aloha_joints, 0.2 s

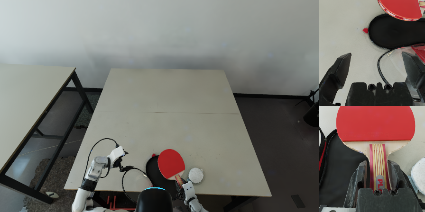R joints 17 -60 36 -34 35 -7 -18, 225 -117 60, 86 41 -30, 43 -90 0, 35. L joints -35 79 -16 -2 -50 36 -61, 302 163 169, 36 -73 -59, -89 -45 2, 84. Camera -73 -16 1034, 67 1 -74, 1 -100 -1
[-0.611, 1.374, -0.288, -0.042, -0.873, 0.631, -1.069, 0.99, 0.304, -1.039, 0.620, -0.585, 0.619, -0.119, -0.319, 0.42]

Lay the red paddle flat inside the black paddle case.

[-0.611, 1.374, -0.288, -0.042, -0.873, 0.631, -1.069, 1.00, 0.284, -1.003, 0.656, -0.620, 0.580, -0.076, -0.348, 0.00]
